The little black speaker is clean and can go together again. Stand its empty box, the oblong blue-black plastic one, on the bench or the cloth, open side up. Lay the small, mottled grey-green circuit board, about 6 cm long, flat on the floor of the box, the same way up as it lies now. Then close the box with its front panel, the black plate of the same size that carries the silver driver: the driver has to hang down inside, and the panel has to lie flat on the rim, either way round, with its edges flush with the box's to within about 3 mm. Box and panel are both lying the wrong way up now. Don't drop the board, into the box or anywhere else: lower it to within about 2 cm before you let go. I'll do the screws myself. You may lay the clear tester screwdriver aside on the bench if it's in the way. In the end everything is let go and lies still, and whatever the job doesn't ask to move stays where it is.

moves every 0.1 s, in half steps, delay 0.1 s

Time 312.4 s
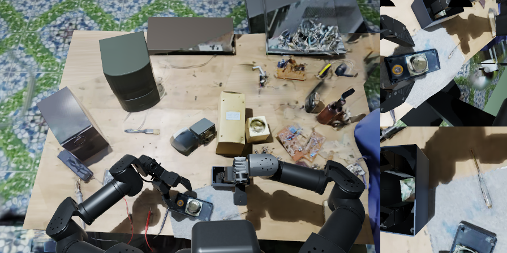C567 R537821316500599515400500500057e616735280 L488806290552578466445500416078e395746253

R496516498
R498514497
R499510498
R497510500
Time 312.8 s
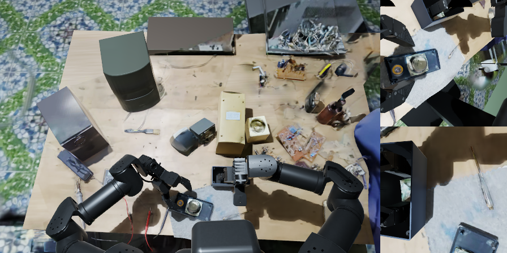C567 R537823316500599514400500500057e616736280 L488806290552578466445500416078e395746253

R497506500
R496504498
hold
hold
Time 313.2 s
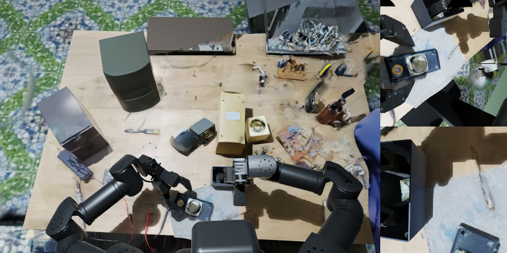C567 R537824316501599514400500500057e616737280 L488806290552578466445500416078e395746253

R499500498500500500514
R499500498500500500512
R497500500500500500510
hold
